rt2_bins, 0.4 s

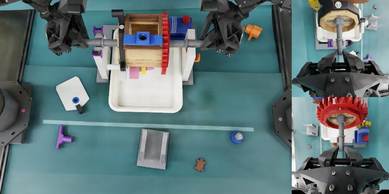R 178 -140 163, -14 49 -86, 99 0 -16, 17. L 178 184 158, -11 -50 -86, -99 1 11, 17. Camera -176 0 785, 30 2 -95, 3 -100 -1

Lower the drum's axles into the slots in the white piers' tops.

0 128 128 125 128 120 128 242 129 128 125 128 120 128 244
